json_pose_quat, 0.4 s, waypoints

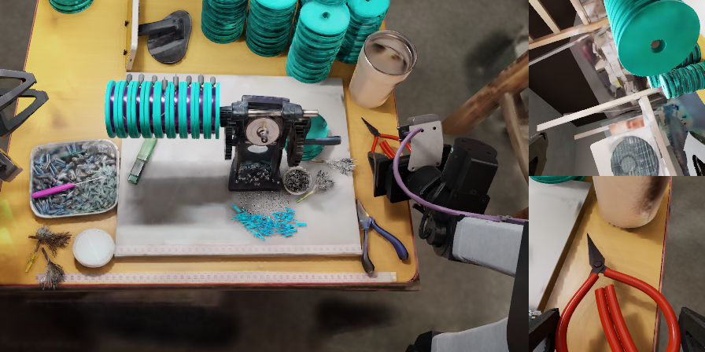R 354 -320 42, 77 18 -61, 22 -97 -1, 75. L 350 212 225, 39 -92 -1, 29 13 -95, 89. Camera -4 -5 838, 37 -11 -92, -3 -99 11
{"right": {"position": [0.354, -0.320, 0.042], "rotation": [0.053, -0.892, -0.099, -0.439], "gripper": 0.075}, "left": {"position": [0.350, 0.212, 0.225], "rotation": [0.251, -0.025, 0.709, -0.658], "gripper": 0.089}}

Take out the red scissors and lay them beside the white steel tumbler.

{"right": {"position": [0.364, -0.319, 0.049], "rotation": [0.052, -0.878, -0.098, -0.466], "gripper": 0.068}, "left": {"gripper": 0.090}}
